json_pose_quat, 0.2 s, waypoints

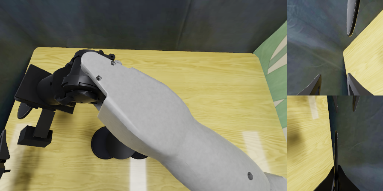R 403 147 231, 6 81 -58, 6 57 82, 4. L 332 271 174, 100 5 -4, -1 -58 -81, 38. Camera 274 -106 547, 40 0 -92, 0 -100 0
{"right": {"position": [0.403, 0.147, 0.231], "rotation": [0.012, 0.040, 0.887, 0.460], "gripper": 0.004}, "left": {"position": [0.332, 0.271, 0.174], "rotation": [0.331, -0.650, 0.314, -0.607], "gripper": 0.038}}

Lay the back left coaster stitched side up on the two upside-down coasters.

{"right": {"position": [0.373, 0.077, 0.191], "rotation": [0.079, 0.165, 0.870, 0.458], "gripper": 0.000}, "left": {"position": [0.347, 0.266, 0.164], "rotation": [0.266, -0.704, 0.268, -0.602]}}
